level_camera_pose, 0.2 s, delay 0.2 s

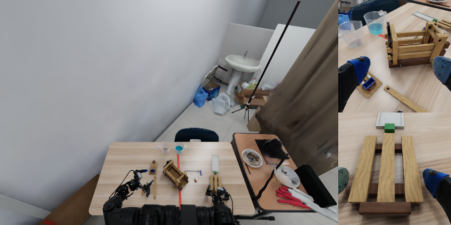R 375 1197 374, 19 34 92, 98 1 -21, 92. L -131 1034 396, 79 20 57, 58 1 -81, 79. Camera 1221, 0 71 71, 100 -1 0
R594799343519534592598501479092 L467758349579520557558501419079

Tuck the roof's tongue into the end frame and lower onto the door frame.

R594801345519535592598500479093 L467758349579520557558501419080
